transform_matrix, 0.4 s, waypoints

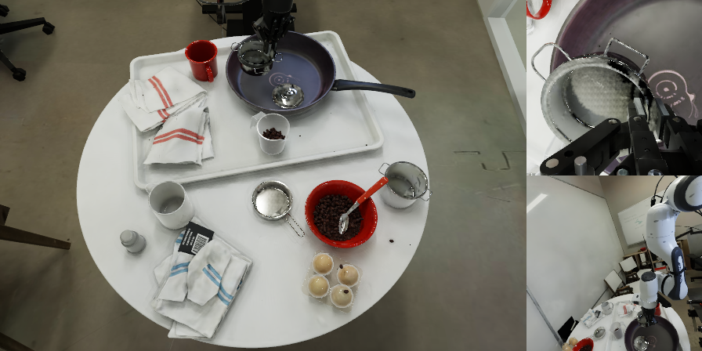R 458 38 116, 24 -13 -96, -57 78 -24, 11. Camera 1179 8 769, -46 1 -89, 1 100 1
matrix: -0.787 -0.571 0.235 0.458 -0.607 0.784 -0.128 0.038 -0.112 -0.243 -0.964 0.116; gripper: 0.011

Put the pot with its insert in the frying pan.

matrix: -0.796 -0.558 0.236 0.414 -0.592 0.799 -0.107 0.043 -0.129 -0.225 -0.966 0.079; gripper: 0.000
